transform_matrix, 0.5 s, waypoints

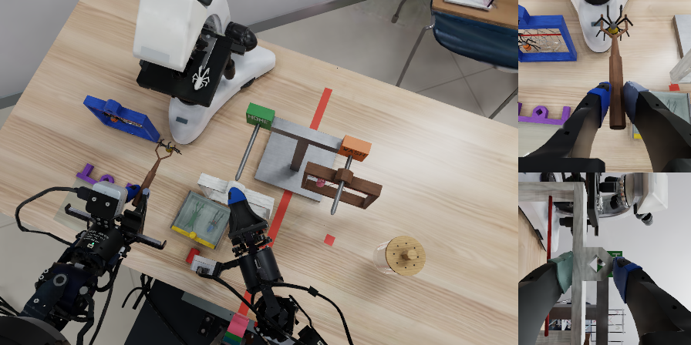R 269 84 201, 75 66 0, 0 1 100, 31. L 218 236 176, 85 3 -52, 2 -100 -2, 11. Camera 160 -3 820, 25 10 -96, 38 -93 0
right matrix: -0.662 -0.001 0.750 0.269 0.750 0.008 0.662 0.084 -0.006 1.000 -0.005 0.201; gripper: 0.031
left matrix: 0.524 0.025 0.851 0.218 -0.005 -0.999 0.032 0.236 0.852 -0.021 -0.524 0.176; gripper: 0.011

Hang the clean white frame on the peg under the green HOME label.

right matrix: -0.664 -0.005 0.748 0.285 0.748 0.001 0.664 0.085 -0.004 1.000 0.003 0.204; gripper: 0.000
left matrix: 0.523 0.024 0.852 0.218 -0.005 -0.999 0.032 0.236 0.852 -0.021 -0.523 0.176; gripper: 0.000
